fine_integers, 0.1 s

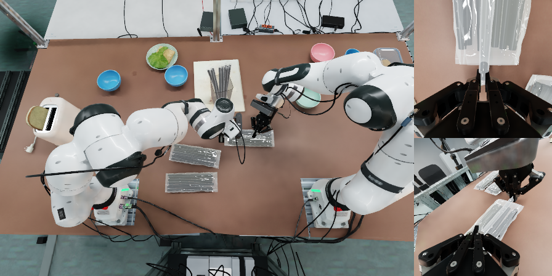R 287 -190 53, -70 43 -56, 68 63 -37, 0. L 300 -15 23, 0 1 -100, -100 3 0, 9. Camera -54 28 1051, 31 3 -95, 0 -100 -3
28662,-19000,5298,-10494,-18967,-522,38,30009,-1481,2340,-21905,22482,122,950

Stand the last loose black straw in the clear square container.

28449,-19188,4106,-10487,-19027,-553,0,29211,4355,3526,-21832,22649,-104,0
